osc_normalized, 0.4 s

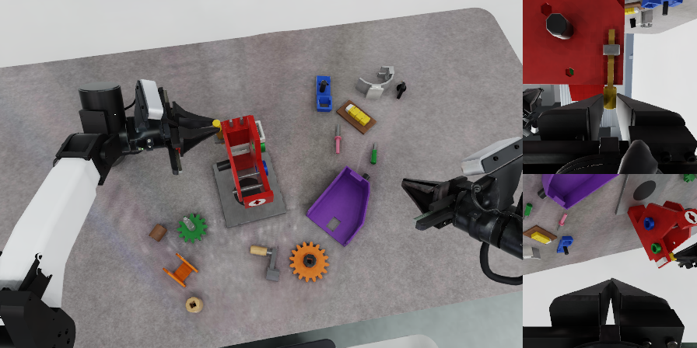R 308 -252 262, 70 42 -58, -25 91 34, 0. L 491 37 211, 10 -97 -22, 99 10 -1, 13. Camera 162 1 748, 38 -6 -92, -16 -99 0

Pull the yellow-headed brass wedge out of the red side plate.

[0.000, 0.000, 0.000, 0.000, 0.000, 0.000, 1.00, 0.000, 0.001, 0.085, 0.000, 0.000, 0.000, 1.00]
